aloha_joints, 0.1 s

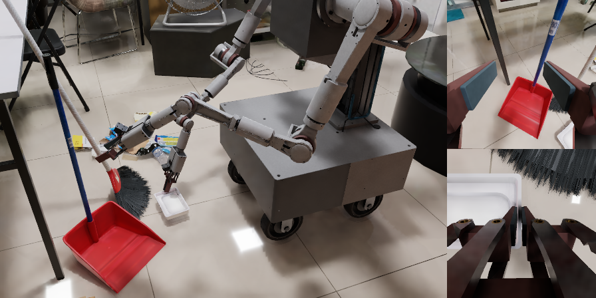R joints 120 -88 -125 -36 13 41 19, 554 -196 66, 37 4 -93, 12 -99 0, 6. L joints -109 -95 127 -88 5 51 -15, 785 88 496, 74 -37 -56, -44 -90 0, 61. Torso joints 182. Base. Camera 779 1176 1209, -28 -78 -56, -94 34 0
[-1.895, -1.651, 2.209, -1.543, 0.087, 0.898, -0.262, 0.79, 2.095, -1.530, -2.188, -0.633, 0.230, 0.719, 0.325, 0.08, 0.182, 0.000, 0.000, 0.000]

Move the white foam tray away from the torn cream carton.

[-1.913, -1.663, 2.215, -1.505, 0.077, 0.879, -0.255, 0.78, 2.104, -1.538, -2.192, -0.593, 0.235, 0.692, 0.320, 0.06, 0.182, 0.000, 0.000, 0.000]
